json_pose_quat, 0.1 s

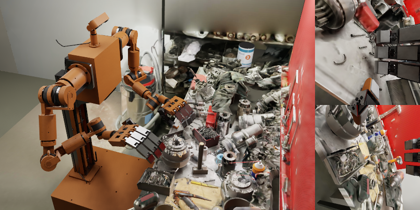R 465 -356 209, 55 25 -80, -37 93 3, 114, tips -129 -32 146, -226 -161 109, -205 -195 105, -177 -220 91. L 503 79 23, 34 7 -94, 94 8 34, 26, tips -135 68 120, -123 95 122, -99 122 122, -76 146 111. Camera 915 -1471 1281, -28 78 -56, 94 34 0
{"right": {"position": [0.465, -0.356, 0.209], "rotation": [0.309, -0.172, 0.932, 0.075], "gripper": 0.114, "thumb": [-0.129, -0.032, 0.146], "index": [-0.226, -0.161, 0.109], "middle": [-0.205, -0.195, 0.105], "ring": [-0.177, -0.220, 0.091]}, "left": {"position": [0.503, 0.079, 0.023], "rotation": [0.102, 0.662, 0.729, 0.143], "gripper": 0.026, "thumb": [-0.135, 0.068, 0.120], "index": [-0.123, 0.095, 0.122], "middle": [-0.099, 0.122, 0.122], "ring": [-0.076, 0.146, 0.111]}}

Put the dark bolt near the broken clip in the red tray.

{"right": {"thumb": [-0.130, -0.032, 0.146], "index": [-0.225, -0.161, 0.110], "middle": [-0.204, -0.194, 0.105], "ring": [-0.176, -0.220, 0.091]}, "left": {"position": [0.497, 0.089, 0.022], "rotation": [0.108, 0.711, 0.679, 0.145], "middle": [-0.099, 0.121, 0.121], "ring": [-0.076, 0.147, 0.111]}}
